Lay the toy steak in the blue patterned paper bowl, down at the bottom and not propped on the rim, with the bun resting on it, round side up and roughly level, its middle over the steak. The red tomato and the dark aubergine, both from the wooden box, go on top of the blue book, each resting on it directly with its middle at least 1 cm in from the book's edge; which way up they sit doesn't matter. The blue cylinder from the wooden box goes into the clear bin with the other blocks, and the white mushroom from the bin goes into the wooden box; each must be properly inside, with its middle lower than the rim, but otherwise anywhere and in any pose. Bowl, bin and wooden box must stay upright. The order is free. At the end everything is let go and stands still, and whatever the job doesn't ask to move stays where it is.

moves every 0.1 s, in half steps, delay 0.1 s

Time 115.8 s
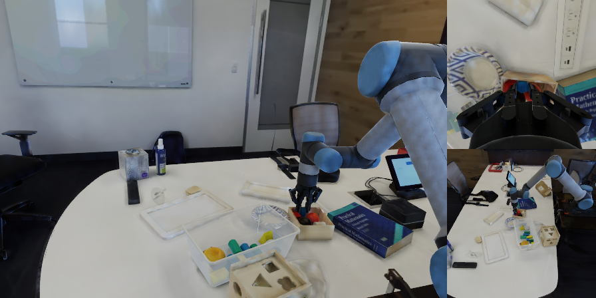C520 R587649492501600496598500522027

R503474497
R506434496
R510404497
R496372488
R480364478500498500490
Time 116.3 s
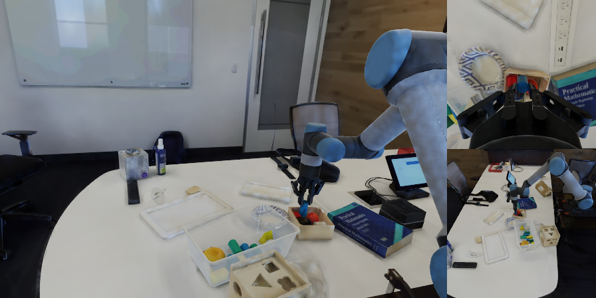C520 R588634490501600495598500522027

R441384459500496500490
R412412444500494500490
R383454431502492501490
R373474427502492501490
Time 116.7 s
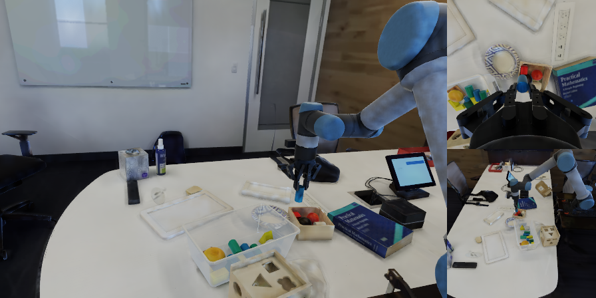C520 R574618481501600495597500525027

R368490425502492501490
R368488425500492500490
R368488425500492500490
R367488427502492501490
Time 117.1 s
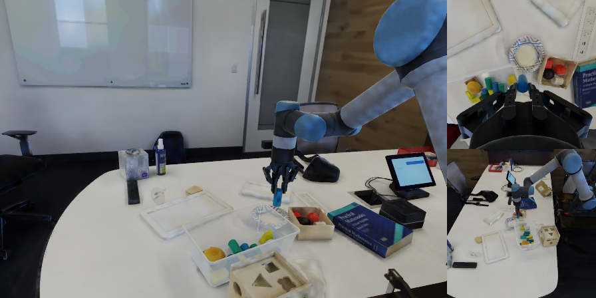C520 R550617467502600495595500531027

R379490434502492501490
R392492441502494501490
R425494460
R450496473500498500490
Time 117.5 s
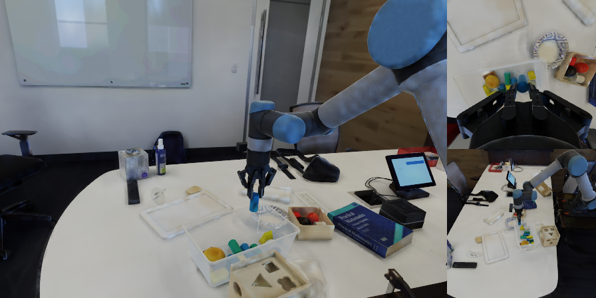C520 R530616456502600496594500534027

R478498490
R489498496
hold
hold
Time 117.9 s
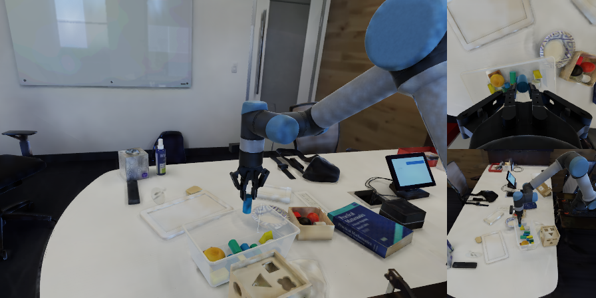C520 R527616455502600496594500535027

R499512502
R499526502
R501564503
R502592501
R503616499
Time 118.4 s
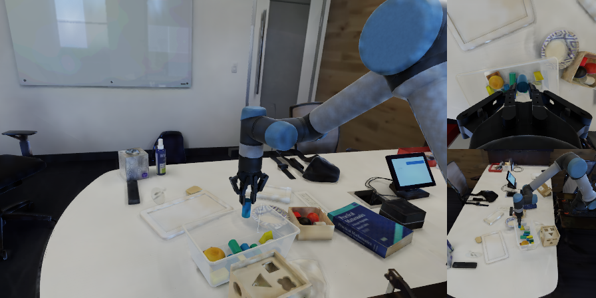C520 R527626455502600496594500535027

R503618499
R503598499
R501574498
R501546498
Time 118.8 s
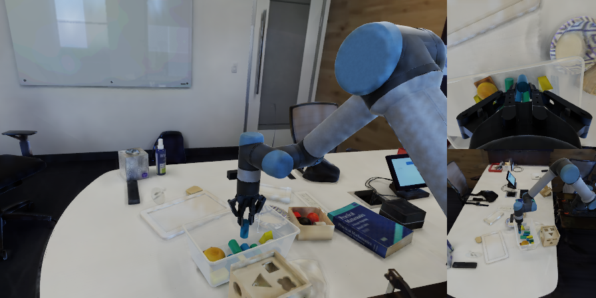C520 R527644455502600496594500535027

R503532499
R502516501
R502510501
R502504501500500500514
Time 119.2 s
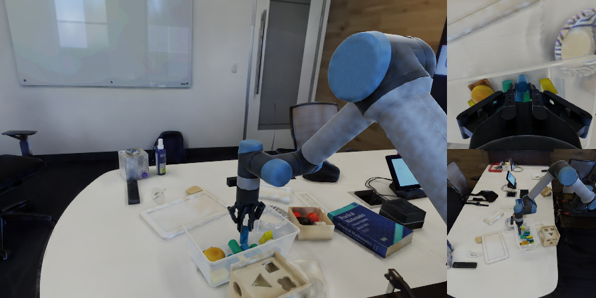C520 R527648455502600496594500535027

R502502501500500500513
R502502501500500500513
R502502501500500500508
R500500500
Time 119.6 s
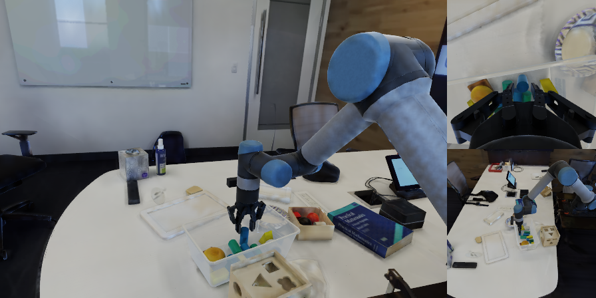C520 R527648455502600496594500535040

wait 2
R500488500
R501474503
R494438498502502501500
R489410496503504499500
R462398477506514496511
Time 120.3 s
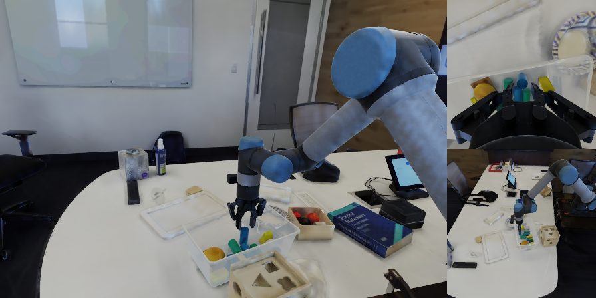C520 R527640454502600496594500534040

R439406463508522495511
R405442439514534492524
R388470429517540489514
R388496429516538487523
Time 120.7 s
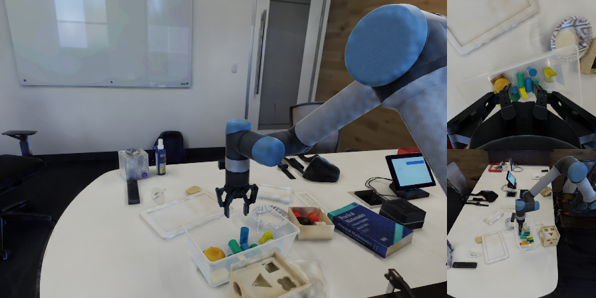C520 R513629445507600502599493515063

R402502436513534488511
R433504456507522492513
R454504468504516495500
R480500486501506498500
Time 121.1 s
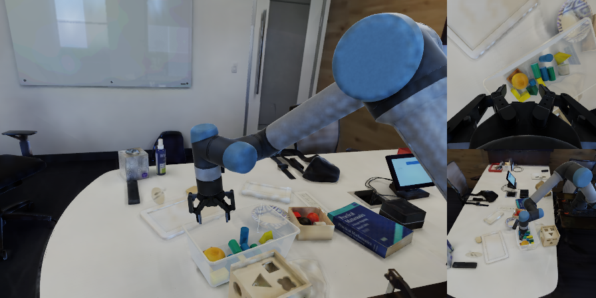C520 R499629436514599506599486498077

R489500494
hold
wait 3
R501512498502502501500
R504526500502504501500
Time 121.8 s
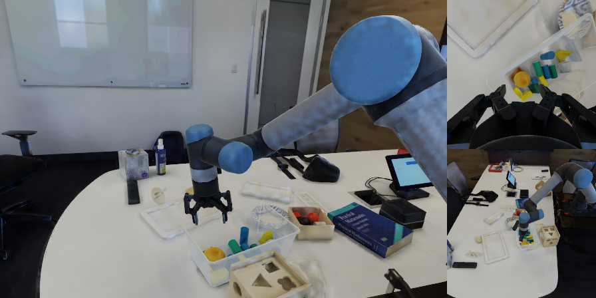C520 R498630435514599506599486497077

R510560502502506501500
R514586503
R518606504
R517608506
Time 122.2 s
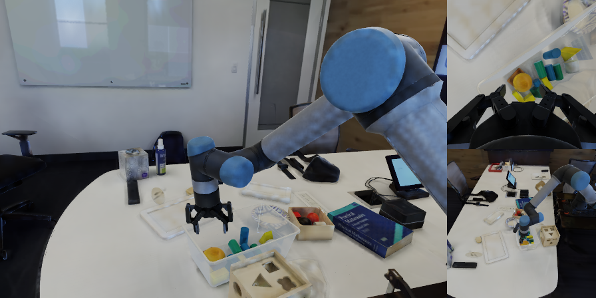C520 R499643435514599507599487494077

R515588506
R513568505
R509544503
R508534503
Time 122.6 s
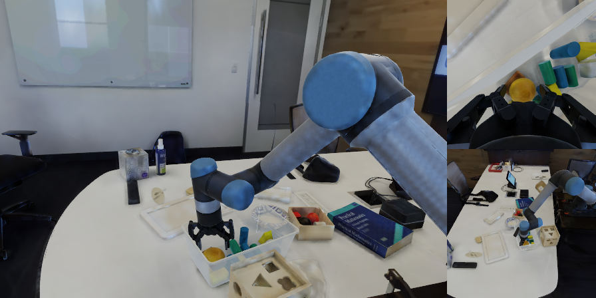C520 R501657436514599506599487494077

R506518502
R505508504
R507506505
R511510506
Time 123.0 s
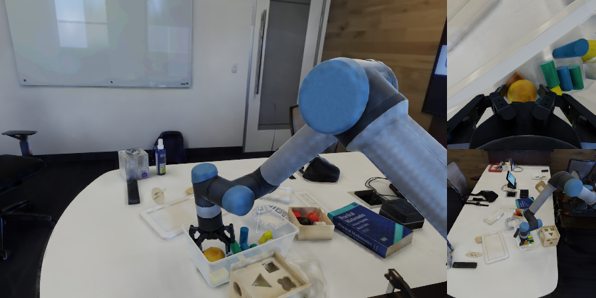C520 R502659436514599507599487494077

R512512507
R514512507
R517510506
R519508507
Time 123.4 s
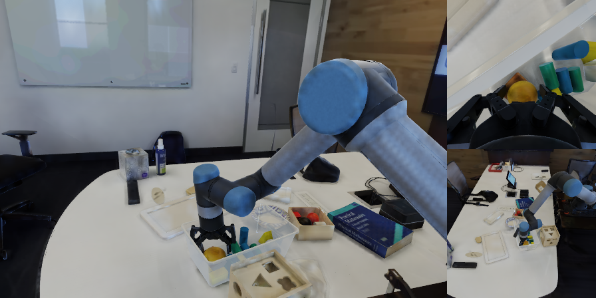C520 R503660438513599507599487494077

R516506504
R509502503
R504486501
R502470501
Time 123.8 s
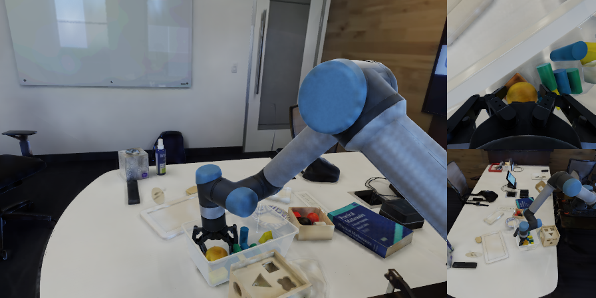C520 R505660438514599506599486494077

R496456500507478505500
R492452499511456510500
R488460498514428520500
R486468497514416526500
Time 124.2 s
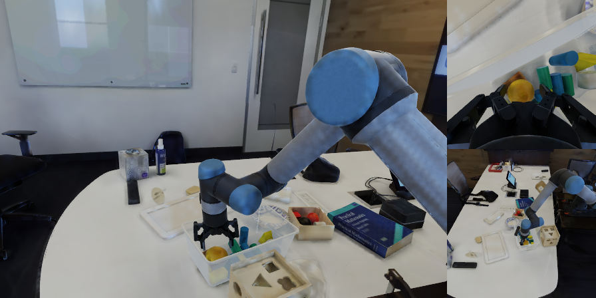C520 R503653438506599514598492517077

R486480497513414528500
R486484497509422527500
R490490498506444519500
R494492500501462513500
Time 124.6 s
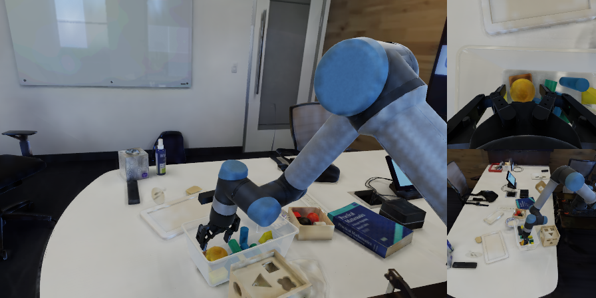C520 R501651437481597516578505562077

R499492502502484507500
R501494503500494504500
R501494503
R499494504
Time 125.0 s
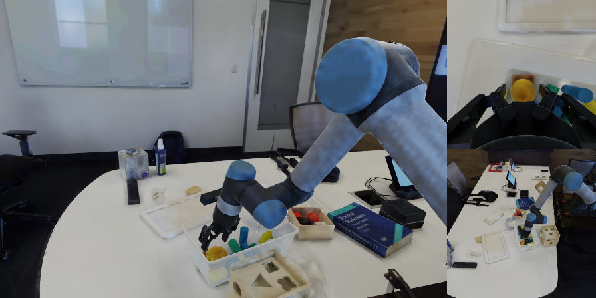C520 R501651436477596515573507568077

R501494503
R501494503
R499496502
R499496502
hold
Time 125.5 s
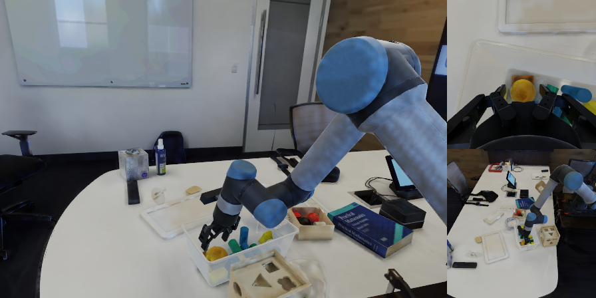C520 R501651437477596515574507567077

hold
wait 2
R495514502504502501500
R492530505507506505500
R488548508508506507500
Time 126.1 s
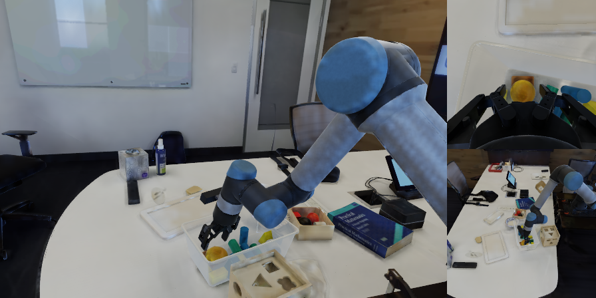C520 R500652437476596518574506567077

R486558508506504507500
R489550507
R492538504
R496520500
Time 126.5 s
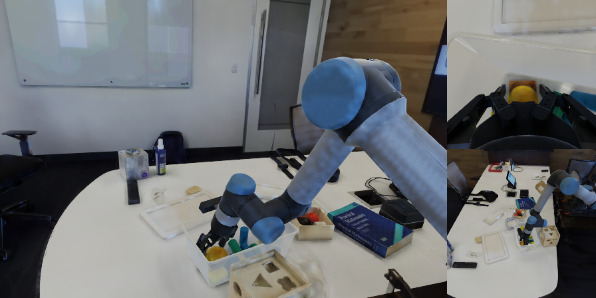C520 R498660439474594521575507565077

R498516499
R501508498501500496495
R501508496502500494495
R502504494502500494489
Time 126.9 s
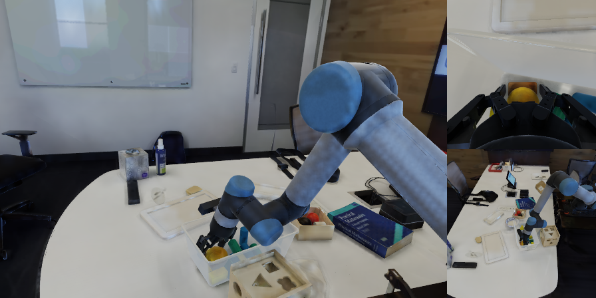C520 R498661439475594522576505565072

R501502496502500494494
R501502496501500496460
R501502498501500498460
R499500497500500500460
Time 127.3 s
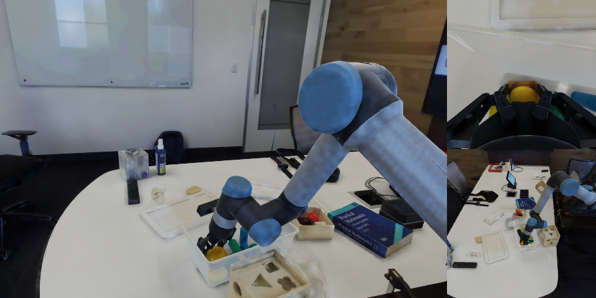C520 R498661439477595522576503565064

R501502498501500498460
R501502498501500498460
R501502498500500500460
hold
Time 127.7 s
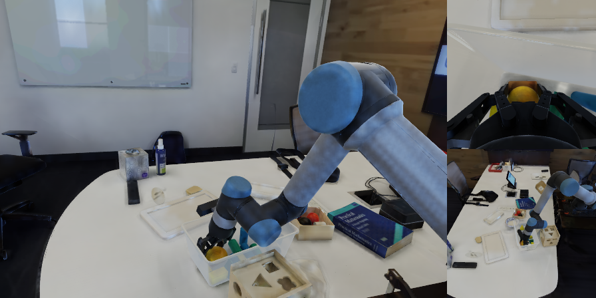C520 R498661439477595523576503565064

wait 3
R500490500
R499480502
R498450506
R497426508
